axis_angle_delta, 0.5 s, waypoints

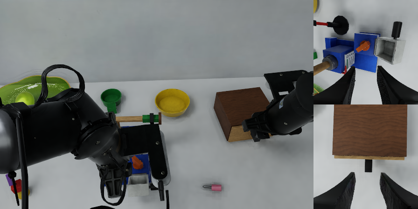R 361 -212 76, 38 5 -93, 12 -99 0, 37. L 280 97 104, 34 -7 -94, -93 -12 -33, 32. Camera 8 25 540, 69 0 -72, -3 -100 -3

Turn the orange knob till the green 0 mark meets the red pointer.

right position: 1.6 0.2 -3.9; rotation: 0.75 0.42 -0.52 0.2; gripper: 4.0
left position: 1.8 -2.3 -1.5; rotation: 0.43 -0.02 -0.90 58.3; gripper: 2.9
